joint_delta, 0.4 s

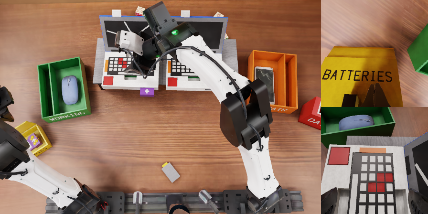R joints 32 131 116 -42 -35 -46, 422 132 158, 6 73 -68, 100 -5 4, 73. L joints 42 119 102 -84 -3 6, 253 494 120, -17 -9 -98, 57 -82 -2, 0. Camera 24 27 902, 31 1 -95, -2 -100 -2

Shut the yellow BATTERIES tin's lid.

R500500500500501500499 L500506498501503505500
